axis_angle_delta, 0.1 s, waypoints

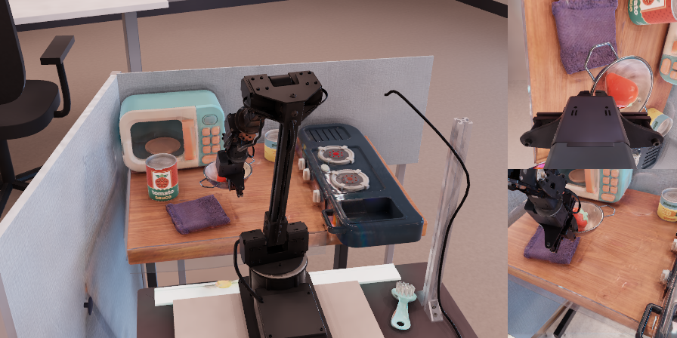R 247 35 92, 44 6 -90, 89 11 44, 6. Camera -747 144 696, 86 -13 -50, -15 -99 0

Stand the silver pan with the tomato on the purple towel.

position: -1.0 3.2 -1.9; rotation: -0.04 0.06 1.00 8.1; gripper: 0.0
